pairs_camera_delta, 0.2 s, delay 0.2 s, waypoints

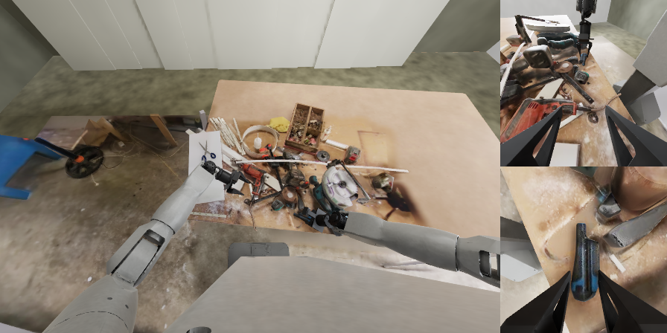R 323 295 888, -33 26 91, 44 -81 39, 42. L -29 112 832, 82 50 27, -37 83 -41, 68. Base. Camera 949, -1 -44 -90

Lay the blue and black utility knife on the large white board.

R: position x=-15 y=-4 z=-24 rotation rx=-0.1 ry=+0.1 rz=+0.0 grip=-15 | L: position x=+1 y=+0 z=+0 rotation rx=-0.4 ry=+0.2 rz=+0.2 grip=+1 | base forward=+0 left=+0 turn_left=+0.0
